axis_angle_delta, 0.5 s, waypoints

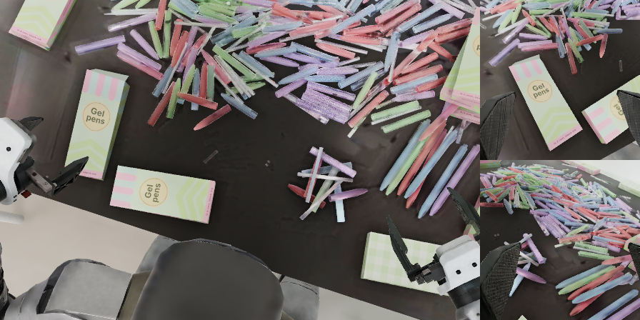R 226 -211 163, 73 64 -24, 68 -71 15, 82. L 163 275 160, 73 -33 -59, -36 -93 6, 82. Camera 92 -3 951, 15 5 -99, 32 -95 0

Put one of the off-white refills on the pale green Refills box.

right position: 3.1 11.2 -1.1; rotation: -0.50 -0.30 0.81 38.4
